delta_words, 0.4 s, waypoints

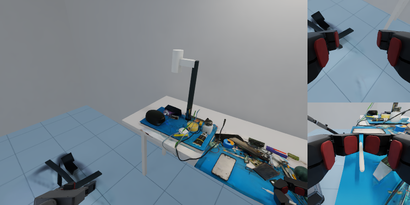R 477 569 367, -77 25 59, 61 0 79, 2. L -417 856 577, -1 67 74, 100 1 0, 106. Base. Camera 614, 1 45 90, 100 -2 0

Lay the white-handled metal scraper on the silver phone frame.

R left 95 up 7 away 123 cw 10 close 2 L tipaway 0
